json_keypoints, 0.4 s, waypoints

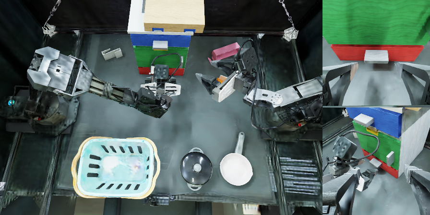R 79 -124 246, 65 68 -33, 69 -71 -11, 64. L 145 24 61, 86 1 -51, 1 -100 -1, 64. Camera -244 3 777, 34 2 -94, 3 -100 -1
{"right": {"points": [0.5, -206.7, 285.7, 49.5, -94.6, 251.1, 107.6, -154.3, 241.6]}, "left": {"points": [42.4, 22.4, 122.3, 145.9, -18.0, 60.6, 145.1, 65.8, 61.3]}}

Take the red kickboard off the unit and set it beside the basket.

{"right": {"points": [0.0, -206.9, 286.1, 49.3, -94.9, 251.8, 107.2, -154.7, 242.2]}, "left": {"points": [39.6, 20.0, 124.9, 143.8, -22.0, 65.5, 143.4, 61.8, 64.5]}}
